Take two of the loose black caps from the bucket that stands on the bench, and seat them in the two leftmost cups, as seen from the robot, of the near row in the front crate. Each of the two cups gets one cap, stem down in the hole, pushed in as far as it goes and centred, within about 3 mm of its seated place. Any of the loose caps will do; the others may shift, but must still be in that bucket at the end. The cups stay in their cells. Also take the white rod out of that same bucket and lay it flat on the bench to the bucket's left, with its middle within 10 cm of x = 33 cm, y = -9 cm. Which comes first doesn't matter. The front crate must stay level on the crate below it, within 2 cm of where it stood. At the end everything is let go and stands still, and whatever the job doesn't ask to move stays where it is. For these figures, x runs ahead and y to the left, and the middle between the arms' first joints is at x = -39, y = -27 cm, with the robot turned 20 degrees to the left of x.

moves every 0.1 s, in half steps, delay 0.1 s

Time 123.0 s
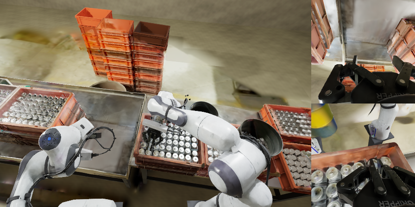C552 R496720332474569432406500535014e571628284 L416694344499587549400499499088e429652193

R494510483
R494508487
R497508490
R498506492
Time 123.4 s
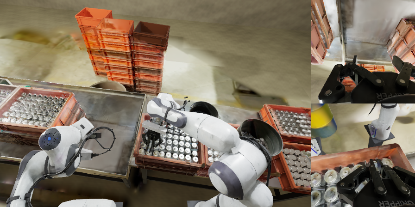C552 R496721331474569432406500535014e571628283 L416694344499587549400499499088e429652193

R497502495
R497500495
R497500495
R497500495
R497500495
R498498497
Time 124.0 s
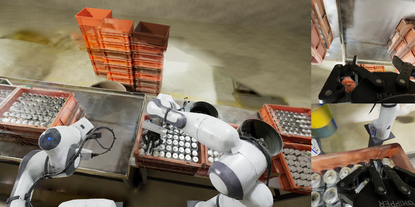C552 R495722330474569432406500535014e571628283 L416694344499587549400499499088e429652193

hold
hold
hold
hold
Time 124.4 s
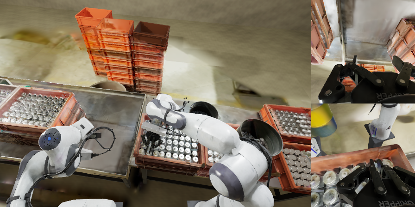C552 R495722330475570433406500535014e571628282 L416694344499587549400499499088e429652193

R501504502
R501506502
R500508500
R500508500
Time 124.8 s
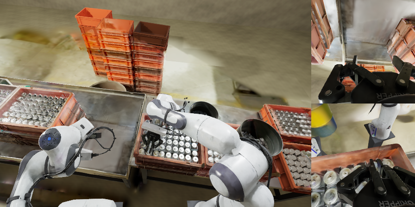C552 R495722330474570433407500536014e571628282 L416694344499587549400499499088e429652193

R498508501
R499508503
R498508504
R498510504
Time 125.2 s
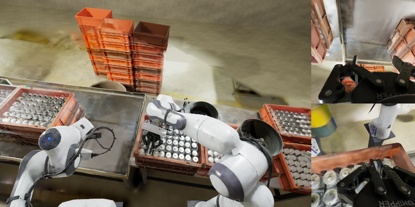C552 R496723330474570433407500536014e571628282 L416694344499587549400499499088e429652193

R498508504
R498508504
R498506504
R498506504
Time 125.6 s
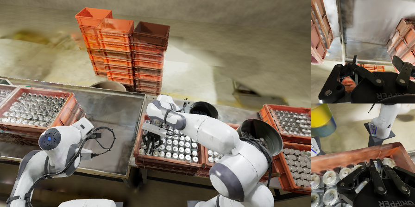C552 R496724330474570433407500536014e571628282 L416694344499587549400499499088e429652193

R498504504
R498504504
R498504504
R498504504
R498504504
R498504504
R498504504
R498504504
R498502504
R498498504
R498498504
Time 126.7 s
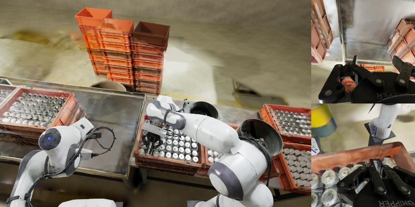C552 R495724330474570433407500536014e571628283 L416694344499587549400499499088e429652193

hold
hold
hold
hold
